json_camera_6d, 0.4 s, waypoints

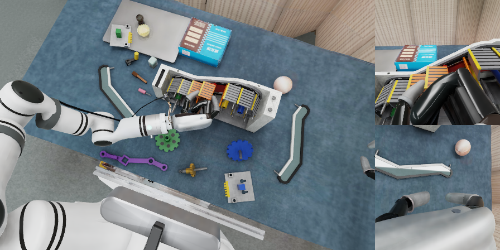R 447 69 536, -24 -33 91, 30 -92 -25, 24, tips 3 99 120, -8 122 145, -14 81 85, -30 80 74, -46 82 66. L 52 -86 648, 34 -76 56, 93 36 -8, 38, tips 9 93 127, 27 126 146, 22 86 74, 40 82 70, 57 84 62. Camera 751, 1 -25 -97
{"right": {"position": [0.447, 0.069, 0.536], "rotation": [-0.922, -0.218, -0.320, 0.305, -0.918, -0.252], "gripper": 0.024, "thumb": [0.003, 0.099, 0.120], "index": [-0.008, 0.122, 0.145], "middle": [-0.014, 0.081, 0.085], "ring": [-0.030, 0.080, 0.074], "little": [-0.046, 0.082, 0.066]}, "left": {"position": [0.052, -0.086, 0.648], "rotation": [0.143, -0.545, -0.826, 0.929, 0.363, -0.078], "gripper": 0.038, "thumb": [0.009, 0.093, 0.127], "index": [0.027, 0.126, 0.146], "middle": [0.022, 0.086, 0.074], "ring": [0.040, 0.082, 0.070], "little": [0.057, 0.084, 0.062]}}

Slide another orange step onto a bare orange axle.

{"right": {"position": [0.447, 0.069, 0.536], "rotation": [-0.922, -0.219, -0.320, 0.306, -0.918, -0.252], "gripper": 0.030, "thumb": [0.003, 0.099, 0.120], "index": [-0.008, 0.122, 0.145], "middle": [-0.014, 0.081, 0.085], "ring": [-0.030, 0.080, 0.074], "little": [-0.046, 0.082, 0.067]}, "left": {"position": [0.054, -0.089, 0.648], "rotation": [0.144, -0.544, -0.826, 0.928, 0.365, -0.079], "gripper": 0.000, "thumb": [0.009, 0.092, 0.127], "index": [0.027, 0.126, 0.146], "middle": [0.022, 0.086, 0.074], "ring": [0.040, 0.082, 0.070], "little": [0.057, 0.084, 0.062]}}
